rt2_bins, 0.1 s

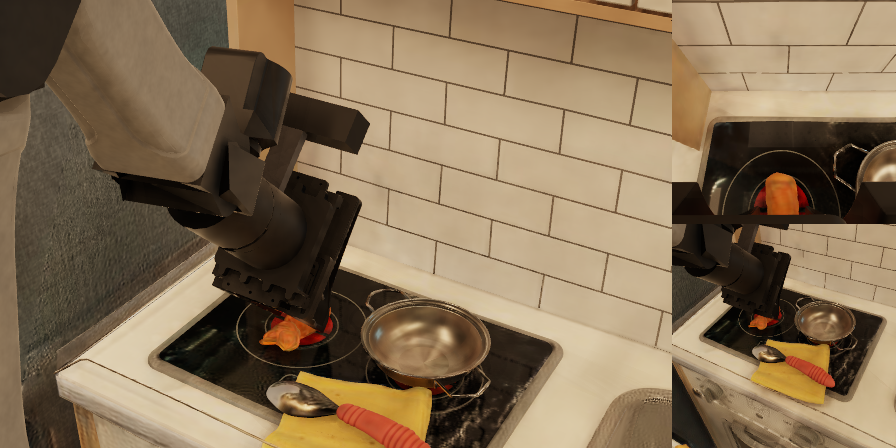R 397 81 18, 70 0 -71, 0 -100 0, 39. Camera -131 -283 499, 72 45 -52, 53 -85 0

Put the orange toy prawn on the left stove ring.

0 128 128 136 128 128 128 117
